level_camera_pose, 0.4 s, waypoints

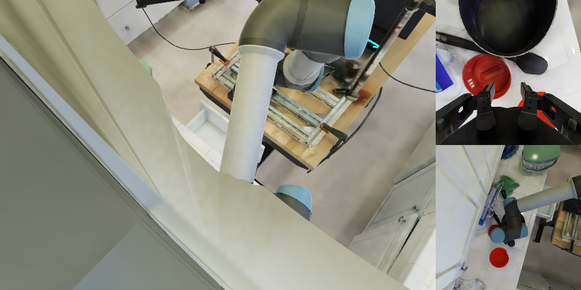R 132 883 37, 0 100 -1, 92 0 40, 45. Camera 1027, 0 91 42, 100 0 0
R533721259500600499592500540045

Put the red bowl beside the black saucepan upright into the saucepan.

R535739259500600499592500540045
